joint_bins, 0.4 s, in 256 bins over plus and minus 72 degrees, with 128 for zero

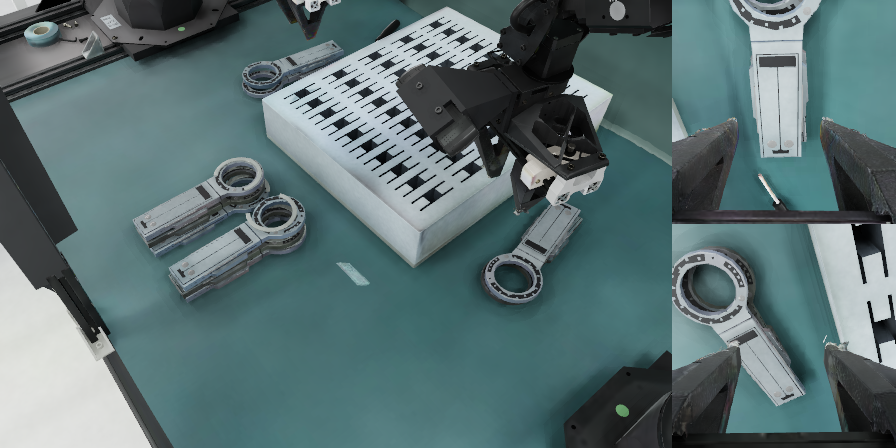R joints -11 -9 36 -2 61 -85, 66 -186 104, 2 2 -100, 28 96 2, 44. L joints 23 -8 42 0 56 120, 103 216 78, 0 1 -100, 13 99 1, 44. Camera -301 -386 510, 39 51 -77, 79 -62 -1

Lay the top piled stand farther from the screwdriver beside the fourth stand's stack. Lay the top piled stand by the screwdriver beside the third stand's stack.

112 127 134 128 123 69 172 128 128 128 128 128 128 171
